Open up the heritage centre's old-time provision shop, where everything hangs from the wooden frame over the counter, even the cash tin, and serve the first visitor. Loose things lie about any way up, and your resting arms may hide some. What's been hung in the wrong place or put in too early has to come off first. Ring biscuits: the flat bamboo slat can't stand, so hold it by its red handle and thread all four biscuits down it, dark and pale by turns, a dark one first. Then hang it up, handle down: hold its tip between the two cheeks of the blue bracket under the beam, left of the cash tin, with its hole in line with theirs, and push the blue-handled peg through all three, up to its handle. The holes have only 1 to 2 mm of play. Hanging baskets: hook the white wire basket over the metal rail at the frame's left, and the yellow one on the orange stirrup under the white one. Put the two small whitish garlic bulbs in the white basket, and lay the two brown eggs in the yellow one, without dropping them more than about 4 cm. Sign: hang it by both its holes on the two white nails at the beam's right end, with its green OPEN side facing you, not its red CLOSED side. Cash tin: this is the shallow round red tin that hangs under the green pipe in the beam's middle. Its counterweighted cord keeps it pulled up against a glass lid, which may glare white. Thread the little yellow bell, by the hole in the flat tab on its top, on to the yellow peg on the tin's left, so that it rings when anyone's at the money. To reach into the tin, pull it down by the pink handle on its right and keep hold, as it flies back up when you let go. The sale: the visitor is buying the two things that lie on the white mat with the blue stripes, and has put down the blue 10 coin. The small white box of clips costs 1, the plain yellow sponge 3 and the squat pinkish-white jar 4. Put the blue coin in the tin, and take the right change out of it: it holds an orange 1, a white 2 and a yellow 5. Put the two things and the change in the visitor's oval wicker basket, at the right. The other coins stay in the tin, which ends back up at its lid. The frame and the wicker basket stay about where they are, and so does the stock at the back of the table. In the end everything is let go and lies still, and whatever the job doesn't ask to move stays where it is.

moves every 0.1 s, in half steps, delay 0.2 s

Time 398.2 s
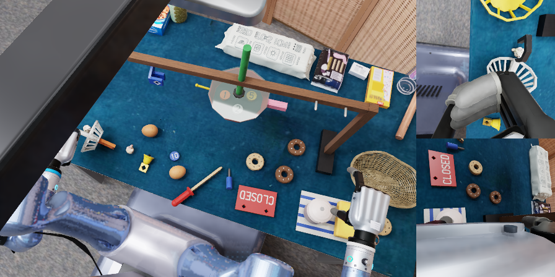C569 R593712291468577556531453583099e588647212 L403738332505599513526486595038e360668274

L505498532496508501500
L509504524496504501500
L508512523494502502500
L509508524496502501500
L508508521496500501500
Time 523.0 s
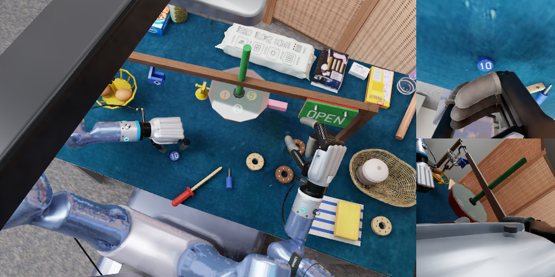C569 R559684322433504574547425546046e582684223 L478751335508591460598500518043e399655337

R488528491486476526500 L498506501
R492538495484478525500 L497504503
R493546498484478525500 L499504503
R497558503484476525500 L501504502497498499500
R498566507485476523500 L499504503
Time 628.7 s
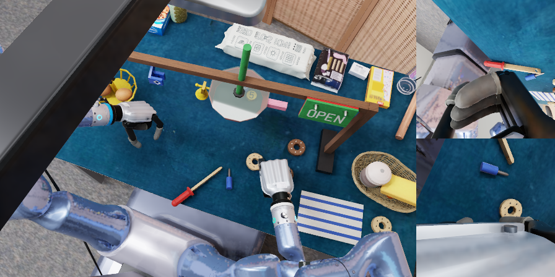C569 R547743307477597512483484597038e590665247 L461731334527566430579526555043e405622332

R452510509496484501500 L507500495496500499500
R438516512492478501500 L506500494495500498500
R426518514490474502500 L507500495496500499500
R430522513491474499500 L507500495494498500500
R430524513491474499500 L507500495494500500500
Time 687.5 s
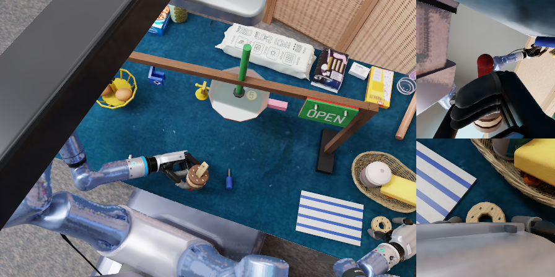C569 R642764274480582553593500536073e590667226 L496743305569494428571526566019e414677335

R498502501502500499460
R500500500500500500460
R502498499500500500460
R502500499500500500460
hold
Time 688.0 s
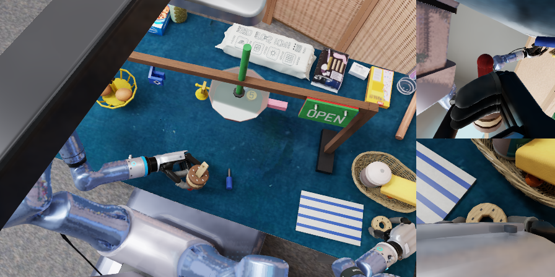C569 R642765275480582554593500536058e590668227 L496743305569494428571526566019e414677335

hold
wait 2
R492456484
R486412467501498502490
R474418475502490499490
R450452497503480503490
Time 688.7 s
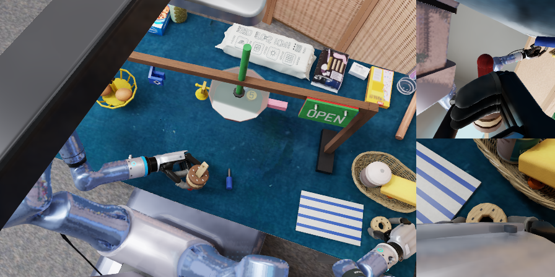C569 R640763274478581554593501536058e590666226 L496743305569494428571526566019e414677335

R431472508503476508490
R462478501501484502490
R461478504503484501490
R447470507503480503490
R438466510504476505490
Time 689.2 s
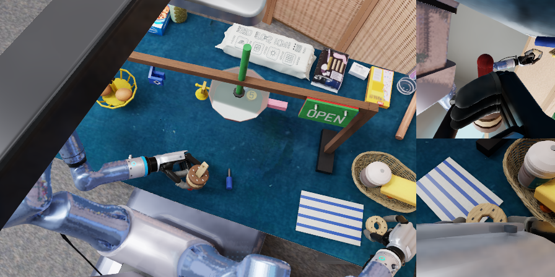C569 R630749273469579552587502549058e590651219 L496743305569494428571526566019e414677335

R463478505501484502490
R462480506501484502490
R448472510501480504490
R439466514501476504490
R462478507501484502490
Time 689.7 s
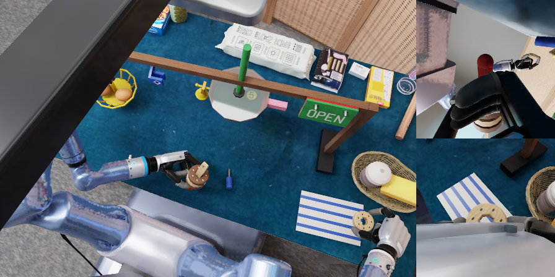C569 R618743275458577549578503562058e589645217 L496743305569494428571526566019e414677335

R461480510501484502490
R449474512501480502490
R439468518503474501490
R462478512503484501490
R462478514501484502490
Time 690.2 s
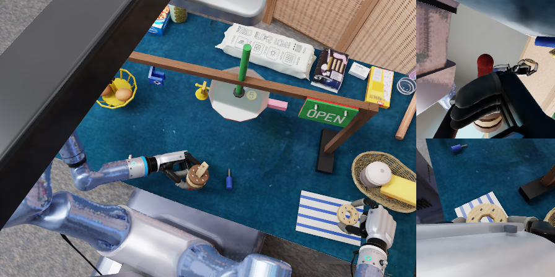C569 R603735279447574540564504577058e588637217 L496743305569494428571526566019e414677335

R449474519501480502490
R438468523501474502490
R462480512500484500490
R462482514500484500490
R449476517499480503490
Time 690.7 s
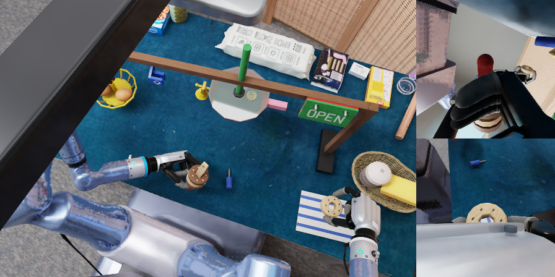C569 R591728284439573531549504587058e586631219 L496743305569494428571526566019e414677335

R436470523501474504490
R462482512501484502490
R462482512500484500490
R448478515499480503490
R434472522501474504490
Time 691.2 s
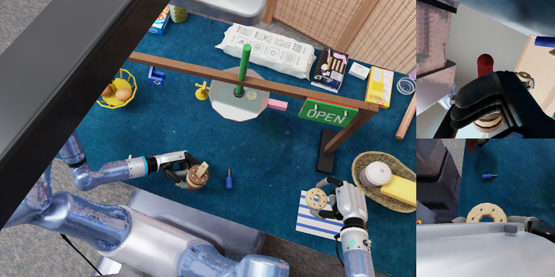C569 R580723288434572522535504593058e585627221 L496743305569494428571526566019e414677335

R460482513501484502490
R460482513501484502490
R448478515499478504490
R433472520501474504490
R460484513502484499490
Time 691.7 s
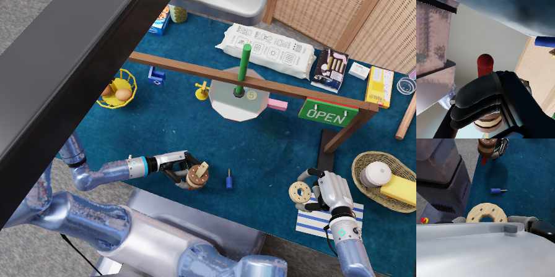C569 R566718292428569509517505598058e583622224 L496743305569494428571526566019e414677335

R458484513501484502490
R446480515501480504490
R432474518504474505490
R457484511501484504490
R457484511503484501490
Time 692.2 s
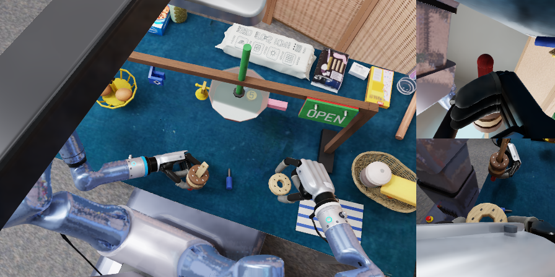C569 R554713296426567498501504600058e582619227 L496743305569494428571526566019e414677335

R444480516501480504490
R432474518504474505490
R457484511503484501490
R455486512501484502490
R444482516501478504490
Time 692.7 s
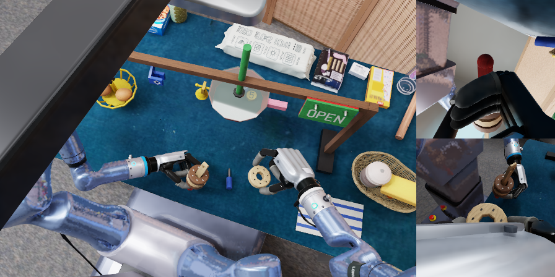C569 R540708300425565486483501599058e582618232 L496743305569494428571526566019e414677335

R433476520504474505490
R458488513503484501490
R458488513503484501490
R447484517503480503490
R441478519505478502490
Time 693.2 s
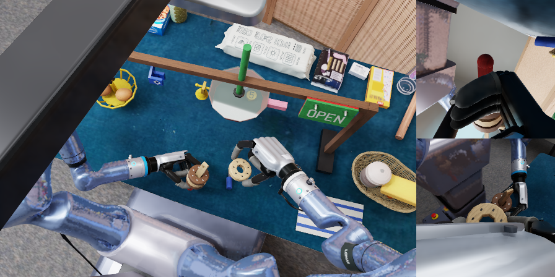C569 R527704304427563474466499594058e582618238 L496743305569494428571526566019e414677335

R456486514503484501490
R464494511501488502490
R469502509501490502490
R473502508501490502490
R479502508500492500490
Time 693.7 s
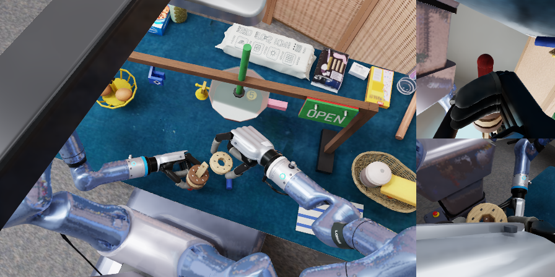C569 R515701308430562465452496588058e582619245 L496743305569494428571526566019e414677335

R482500504502494499490
R484500504501496502490
R484500504501496502490
R487500505500494500490
R487500505
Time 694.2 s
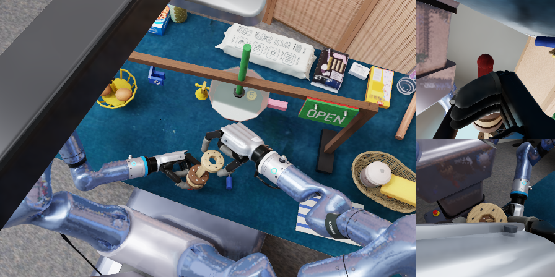C569 R510701309431561461447495585058e582621249 L496743305569494428571526566019e414677335

R492502501e505508502
R496500499
hold
hold
hold
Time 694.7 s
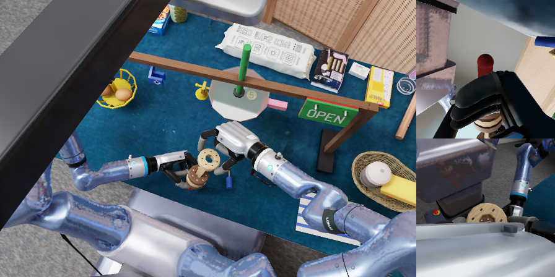C569 R508701310432562460446495584058e583623250 L496743305569494428571526566019e414677335

R497506499502498499490
R497512497
R497510499
R497510499
R497512499
R497510499
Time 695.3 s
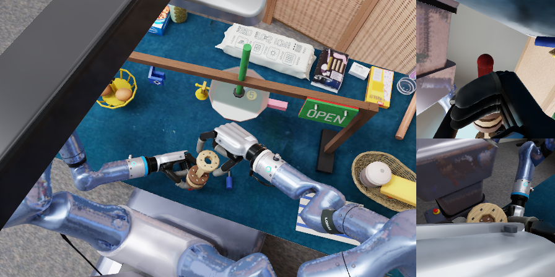C569 R507703310433562459445495583058e583624251 L496743305569494428571526566019e414677335

R497510499
R497512499
R497510499
R497510499
R497512499
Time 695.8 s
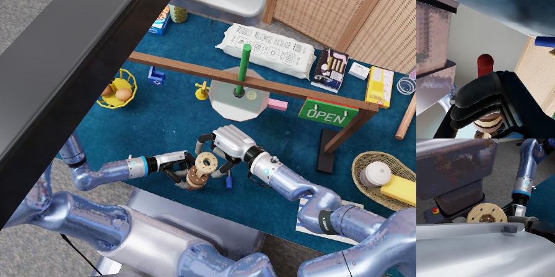C569 R506706309433562459445495583058e585627252 L496743305569494428571526566019e414677335

R497510499
R497510499
R497514499
R498512501
R498510501
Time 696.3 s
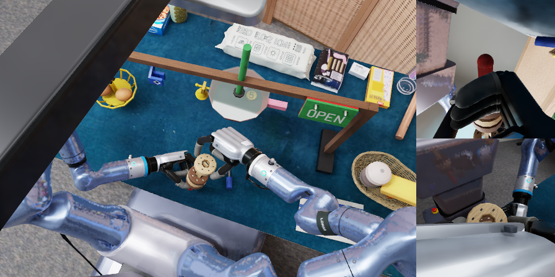C569 R505709309433562459445495583058e586631253 L496743305569494428571526566019e414677335

R497512499
R499510498
R500504500
hold
hold
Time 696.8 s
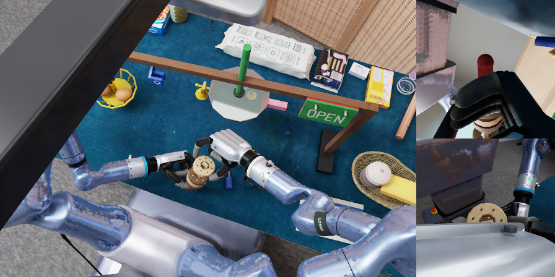C569 R504711308433562459445495583058e587634253 L496743305569494428571526566019e414677335

hold
R497520497
R492536495
R489544493
R490542495
R494526496498500501528
R499508498500500500528
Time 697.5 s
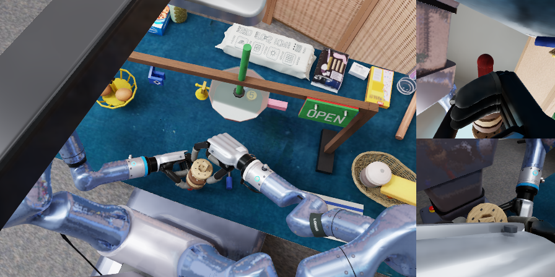C569 R503718308433563460444494583058e588641255 L496743305569494428571526566019e414677335

R500500500500500500521
R500500500500500500506
hold
hold
hold
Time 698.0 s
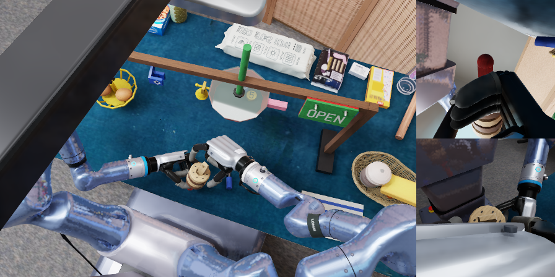C569 R502720307433562459445495583072e588644255 L496743305569494428571526566019e414677335

R514478497
R526458495
R533450497
R532450495
R518470498 L473498484503494497490
R506492498 L447496470507488495490
L443498466502486495490
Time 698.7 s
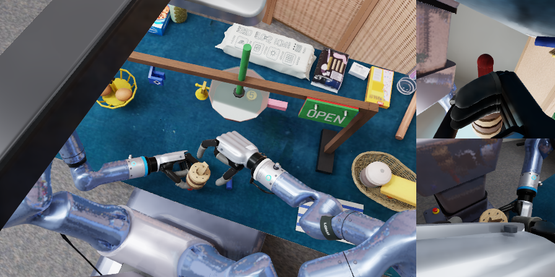C569 R509710307433562460445495583072e586631251 L495743305569494428571525566019e413677335

R506514498507494495463 L451496507502484489490
R509528497514488491463 L454496542505484483490
R509532497516486490486 L457500556508484486490
R509530495516486490500 L464496560507484489490
R509530495516486490500 L472488563506484487490
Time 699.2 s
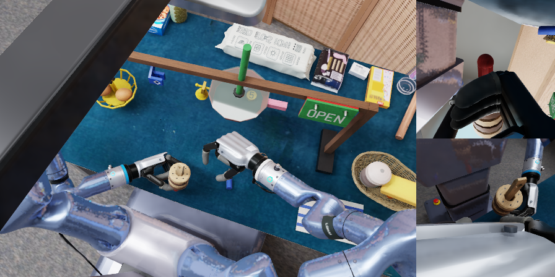C569 R510713306438568460440492579040e587633252 L483742305577488437564516575019e402685328

R509530495514486491500 L475486565508484486490
R509530497516484492500 L479482565509482488490
R511532496516484492500 L482480568509480488490
R511532494516486490500 L484478568507480489490
R509530495516486490500 L491484569505480492490
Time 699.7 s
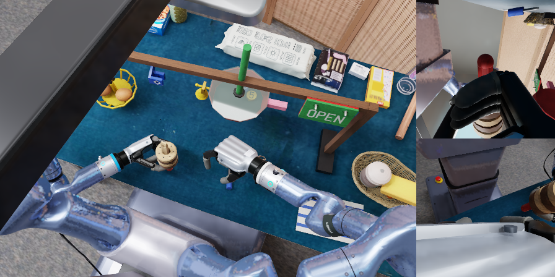C569 R512721306450579464429486569040e588639254 L476738321584482449553505585019e397685325

R509530495516484490500 L497488573504480492490
R509532495516486490500 L500490570504482492490
R509532495516486490500 L508496567502486495490
R509532495514484491500 L512500568501488496490
R509530495514484491500 L511502566501488496490
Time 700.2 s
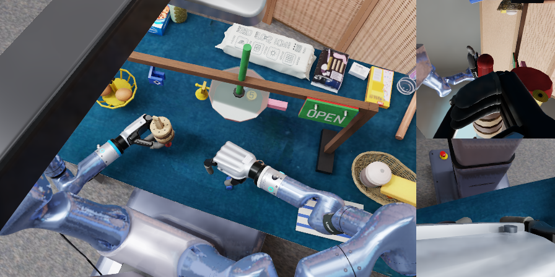C569 R515729305462588470419484556040e588645256 L475735339590477463538499593019e396686325

R509530495516484492500 L514504567501490496490
R509530495516484492500 L516506569501490496490
R511532494516486490500 L516506567501490497490
R511536494519484489500 L509504537
R512544493520480486500 L505500513
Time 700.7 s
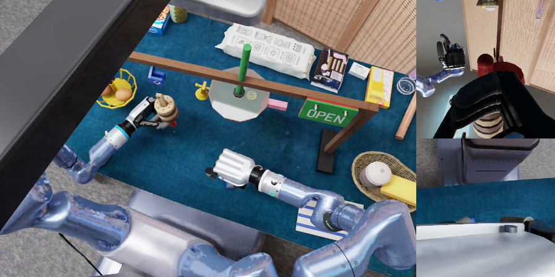C569 R517737304474594479411484542040e588651258 L478736356592473473528499596019e400686326

R514546491522478485500
R514546491522476485500
R508528493512486493500
R507524495511488494500
R508526497514486493500
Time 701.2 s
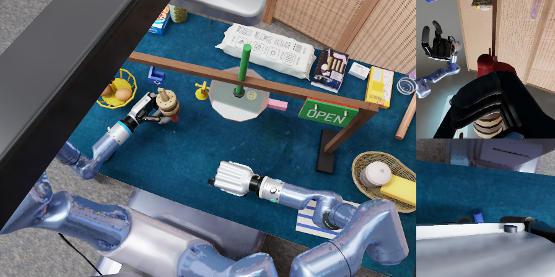C569 R521747303488599495403489523040e587658260 L478736359593473474527498596019e401687326

R509528495514488491500
R504516494507494495500
R504514494505494496500
R505516496507492495500
R505516496507492495500
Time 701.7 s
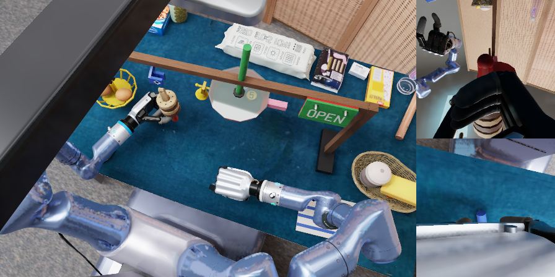C569 R522753303494600504401493513040e586662260 L479736359593473474527498596019e401687326

R505514496507494495500
R505514496507494495500
R505514496505494496500
R505512496505494496500
R501506497
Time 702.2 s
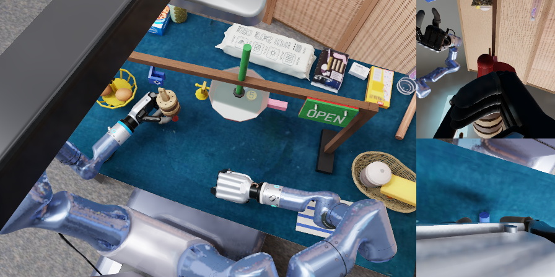C569 R523756303497599510400497507040e586664261 L479736359593473474527498596019e401687326

hold
hold
hold
R501514508
R500524517
R500524517
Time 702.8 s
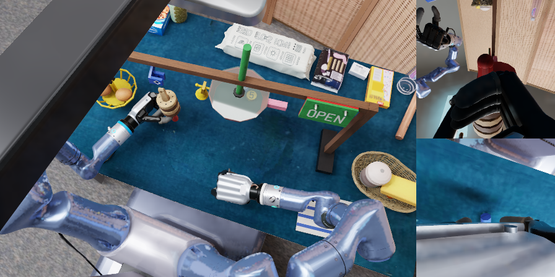C569 R524758303498599512400498505040e585666261 L479736359593473474527498596019e401687326

R499512509
R498510507
R499510509
R500512511
R499510509
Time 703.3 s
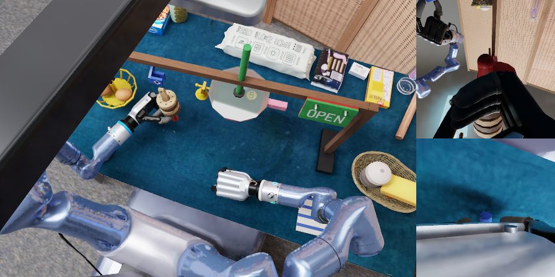C569 R523762306499599512400498505040e583670263 L479736359593473474527498596019e401687326

R498510507
R499510509
R500508506
R501504502500500500460
R500502500498500501460
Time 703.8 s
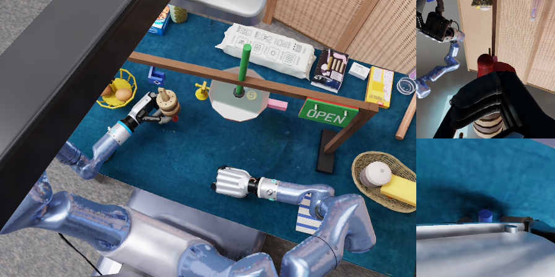C569 R523765309499599512400498505040e581673265 L479736359593473474527498596019e401687326

R500500500498500501489
R500500500500500500489
R501500497500500500489
hold
hold
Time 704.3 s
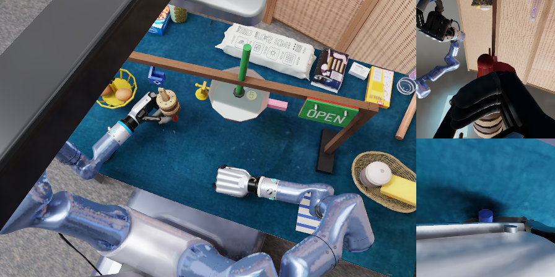C569 R523765309498599512400498504016e580674265 L479736359593473474527498596019e401686326

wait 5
L499496503
L500492506
L498492507
L499490509
L499490509
L499490509
L500492506
L500490506
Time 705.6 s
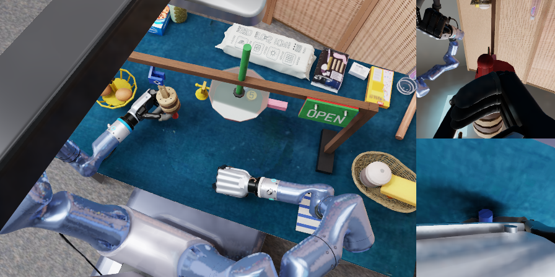C569 R523765309498599512400498504016e580674265 L479734361593473474527498596019e401685328

L498490507
L498490505499500498490
L497488503
L498490501
L498488501
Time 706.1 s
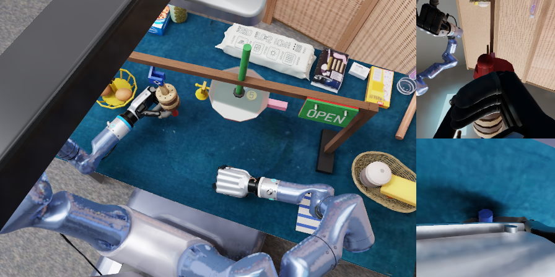C569 R523765309498599512400498504016e580674265 L479732362592472474527499596019e400683329

L498484501
L498486501
L498488501
L496486501
L497486503
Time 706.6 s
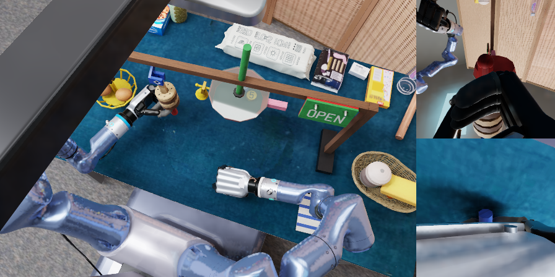C569 R523765309498599512400498504016e580674265 L479730362592472474527499596019e400681330

L497486503
L497486503
L497488503
L498488501
L496484501
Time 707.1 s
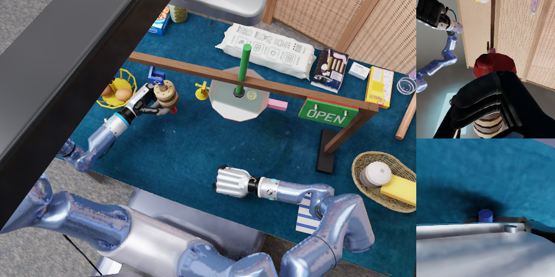C569 R523765309498599512400498504016e580674265 L478727362592472474527499596019e399678331

L497486503
L499492503
hold
hold
hold
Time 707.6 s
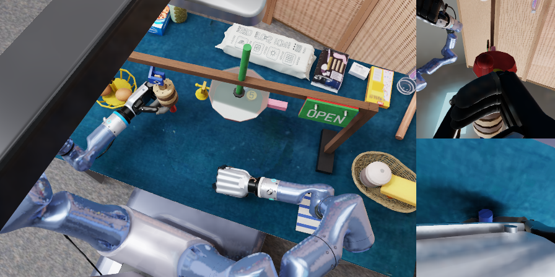C569 R523765309498599512400498504016e581673265 L478725362592471474527499596019e398677331

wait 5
R492472507
R486444514501502502490
R483428523502502506490
R491456516
R478462516505504509490
R463454520506506517490
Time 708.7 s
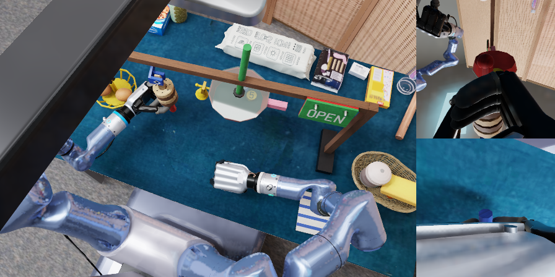C569 R521755311497599512400496505016e583666265 L478725362592472474527498596019e398676331

R456442527508506523490
R475464518505504513490
R469466515505504515490
R461456521508506521490
R451446524509508524490
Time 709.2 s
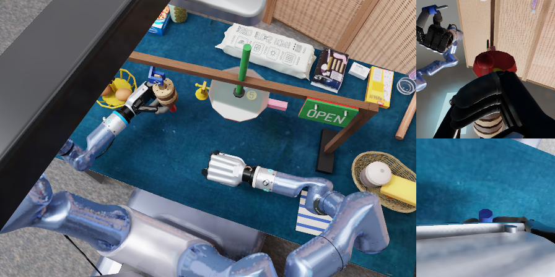C569 R515746315486598517402485508016e584665265 L478724362592472474527498596019e398676331

R451446524509508524490
R451446524507508525490
R453446523507508525490
R453446523509506524490
R454446525509506524490
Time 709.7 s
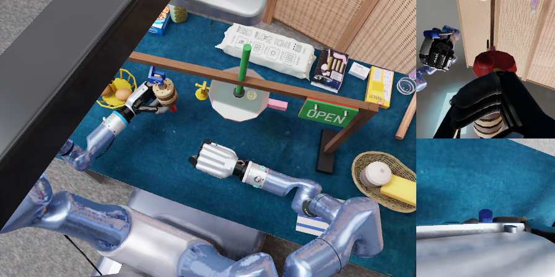C569 R503733321468591526408464513016e583671263 L478724362592472474527498596019e398676331

R452444526509508524490
R453444523509508524490
R453446523507508525490
R454446525507508525490
R454446525509506524490
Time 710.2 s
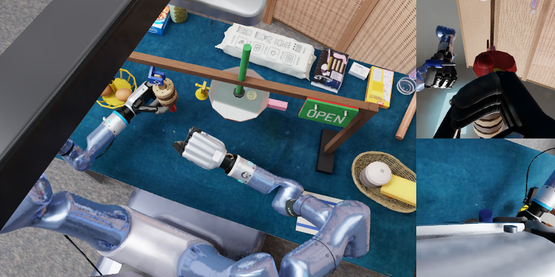C569 R491719327452580535418445515016e580678263 L478724362592472474527498596019e398676331

R456446525509506524490
R456446525509508524490
R453444523509508524490
R455448523506506523490
R461454523506506521490
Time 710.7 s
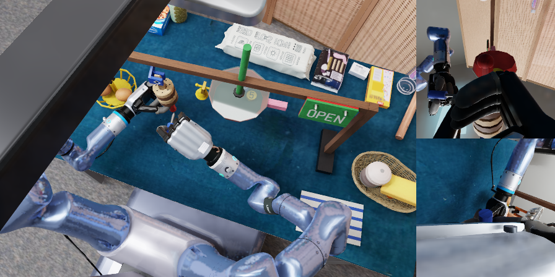C569 R480706333439565545433428514016e573688264 L478724362592472474527498596019e398676331

R474466516505504515490
R480472516504502511490
R486476520504504511490
R486478520503504509490
R489482517503502508490e483494523
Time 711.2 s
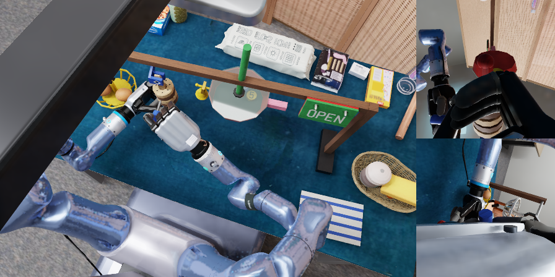C569 R472697337432554550444418513016e565694267 L478724362592472474527498596019e398676331

R492484514502502506490e486492524
R493490509502500506490
R493490509
R493488509501502504490
R493488509500502506490
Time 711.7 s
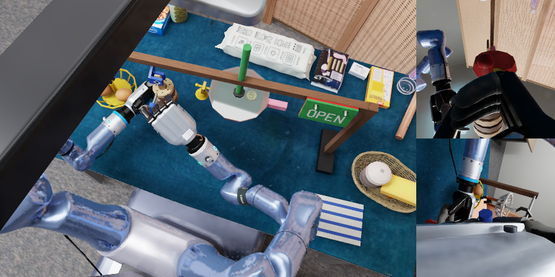C569 R470694341431550552448415512016e561694271 L478724362592472474527498596019e398676331

R492492507
R498494505e494492513
R499496503e498492511
hold
hold
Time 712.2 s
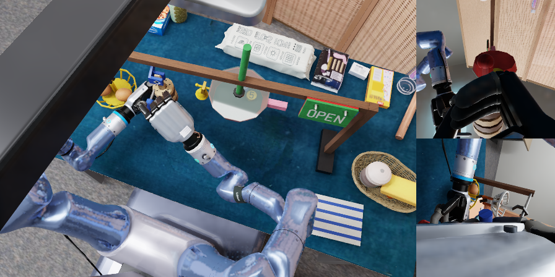C569 R468692343430548553451414512016e559694273 L478724362592472474527498596019e398676331

hold
R504498505
R506496511
R506496511
R506496511
R507496512500498500490
